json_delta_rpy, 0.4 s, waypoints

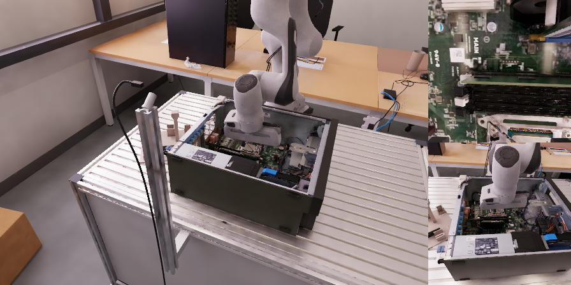R 328 158 77, -25 -4 -97, 46 -89 -8, 66. Camera 958 737 702, -49 -64 -59, -79 61 0

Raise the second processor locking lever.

{"arm": {"position": {"x": -12.0, "y": 8.1, "z": 21.1}, "rotation": {"roll": 1.3, "pitch": -9.8, "yaw": -0.8}, "grip": 0.84}}
